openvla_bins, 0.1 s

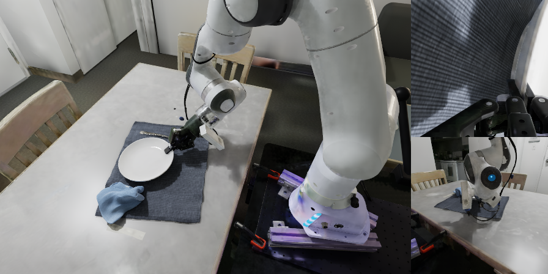R -136 51 925, -75 64 15, -51 -41 -76, 6. Camera 741, 0 -69 -72

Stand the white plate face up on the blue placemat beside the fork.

128 128 128 127 128 128 0
